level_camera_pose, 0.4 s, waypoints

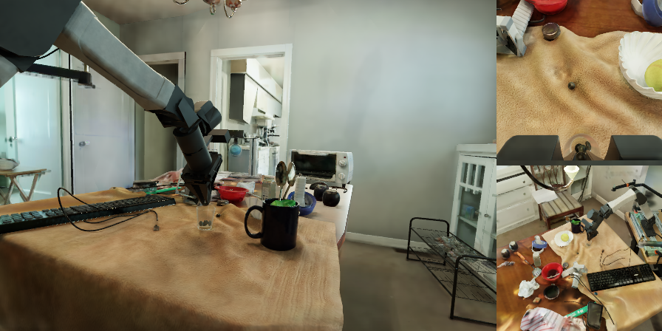R -105 151 625, 23 77 60, 94 -1 -35, 11. Camera 235, 0 9 100, 100 -5 0
R474538406523577560594499465011

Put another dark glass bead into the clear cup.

R474541406522578558594500465000
